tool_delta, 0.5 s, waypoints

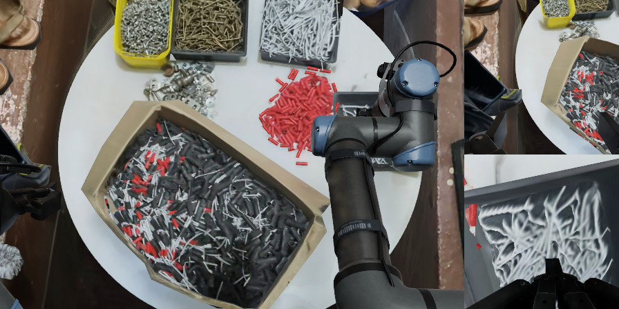R 331 1295 384, 0 100 -1, 98 0 -19, 1. L -328 926 183, 8 88 47, 99 -1 -15, 88. Camera 1350, 0 97 24, 100 0 0

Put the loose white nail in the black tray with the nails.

R500500507500500500515
